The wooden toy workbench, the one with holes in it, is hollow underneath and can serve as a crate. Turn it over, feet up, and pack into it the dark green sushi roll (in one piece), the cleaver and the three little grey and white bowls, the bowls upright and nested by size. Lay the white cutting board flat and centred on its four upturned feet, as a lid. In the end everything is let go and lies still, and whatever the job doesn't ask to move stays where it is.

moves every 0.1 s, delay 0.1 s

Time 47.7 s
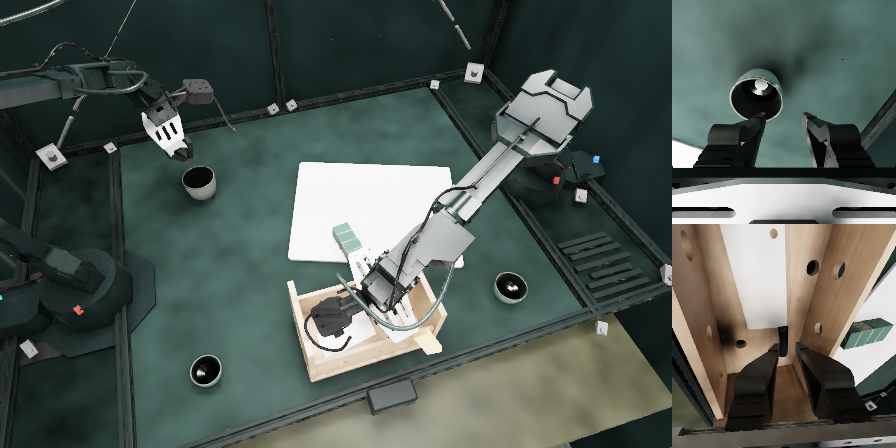C554 R520662330498597525452477584021 L424653404518597513447498585040

R501437497499501501500
R499450505497508502500
R496468512497515503500
R493488518496521503505
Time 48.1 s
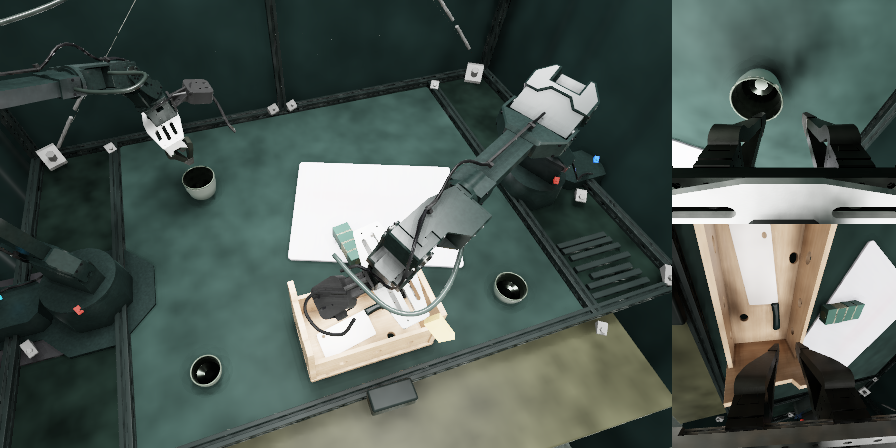C554 R522646330498597524458477588021 L424653404518597513447498585040

R490497521496523503505
R491503522496523503507
R492507522497523502500
R493507521497522502505
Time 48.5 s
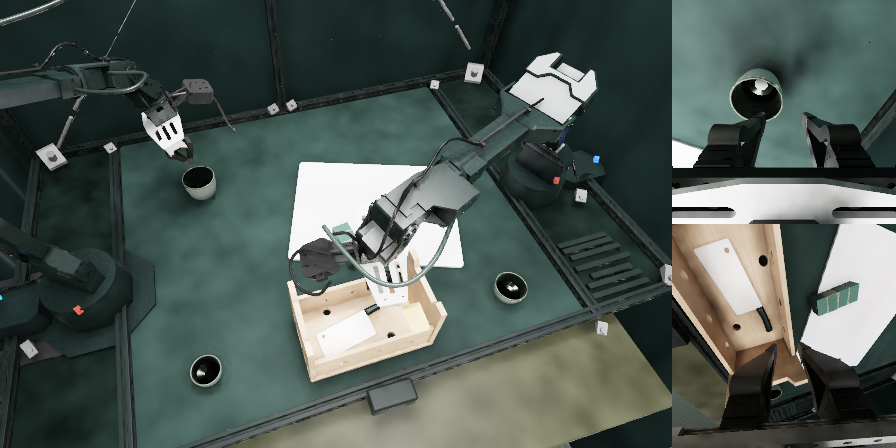C554 R518646337501598519489481598029 L424653404518597513447498585040

R493508521497523502500
R492507521496523503505
R493507521496522503500
R493507521496522502506
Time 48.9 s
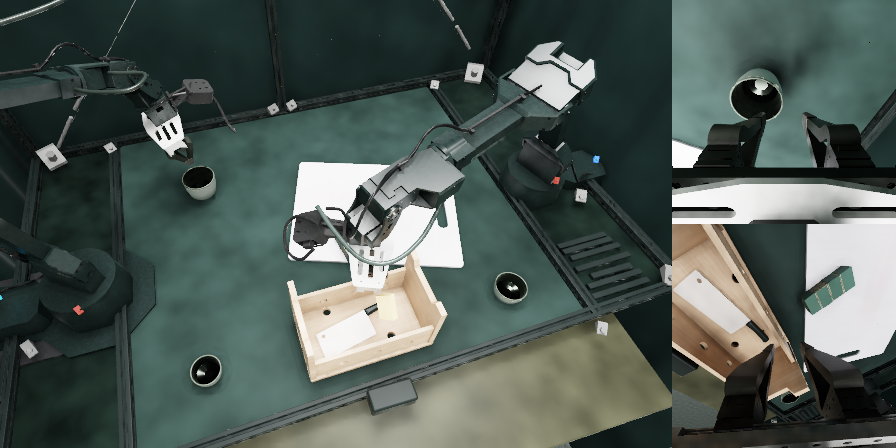C554 R516648342502599515513485598034 L424653404518597513447498585040

R493507521496523502500
R493508521497523502505
R493508521497523502500
R494509521497522502505
